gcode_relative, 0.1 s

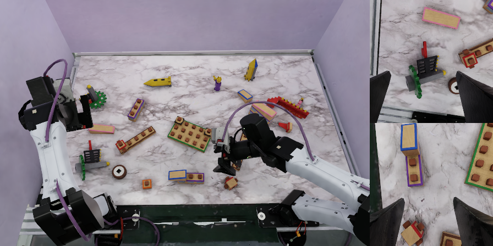R 161 -58 122, 7 82 -57, 99 -12 -4, 65. L 258 399 199, 55 10 -83, 19 -98 0, 86. Camera -166 52 944, 50 -1 -87, -1 -100 0

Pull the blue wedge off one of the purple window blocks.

T1 G91 G1 X-4.2 Y3.2 Z-4.6 A0.1 B-0.1 C1.1 S65.0
